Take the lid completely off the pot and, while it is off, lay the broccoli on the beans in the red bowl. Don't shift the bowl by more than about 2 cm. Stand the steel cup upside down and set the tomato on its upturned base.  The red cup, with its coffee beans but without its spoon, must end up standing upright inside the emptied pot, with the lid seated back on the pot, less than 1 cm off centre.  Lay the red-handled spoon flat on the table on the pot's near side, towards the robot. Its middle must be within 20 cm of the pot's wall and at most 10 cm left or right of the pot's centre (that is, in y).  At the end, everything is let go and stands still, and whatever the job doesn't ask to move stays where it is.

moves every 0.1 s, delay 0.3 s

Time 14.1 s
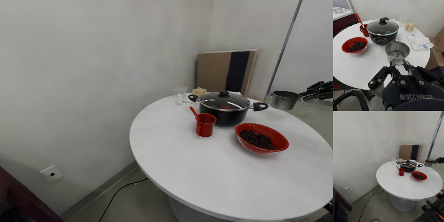C529 R654561377428557539545496589036e636445287

R502501502
R503501503
R503502502
R502502502
R500502502
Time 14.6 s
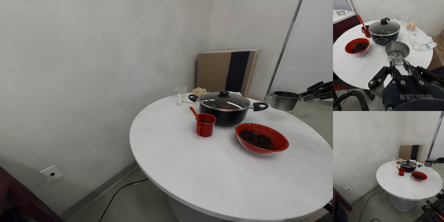C529 R653561376427557536545500590036e636446287

R499501502
hold
hold
hold
hold
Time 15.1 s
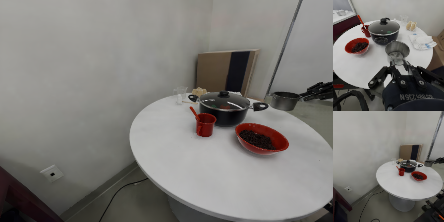C529 R654562376426557536544501590036e637446288

hold
R500498500504498497490
R500497502507495494490
R500496504512491490490
R500495505516489486490
R500494506518487484490
R499492506519487483490
R498491505519486482490
